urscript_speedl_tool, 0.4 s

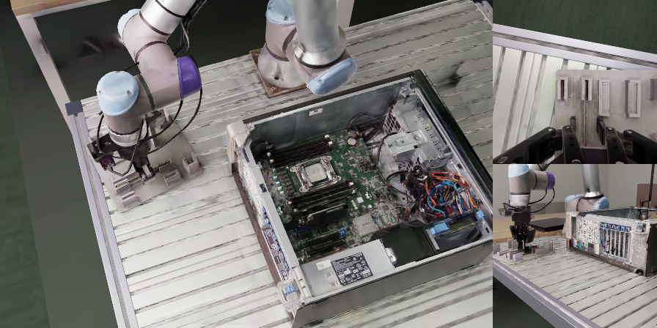R -239 1147 650, 0 100 0, -50 0 86, 31. Camera 1184, 0 86 51, 100 0 0

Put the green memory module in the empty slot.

speedl(in_tool([0.000, 0.000, 0.000, 0.00, 0.00, 0.00]), a=5)
rq_move(255)
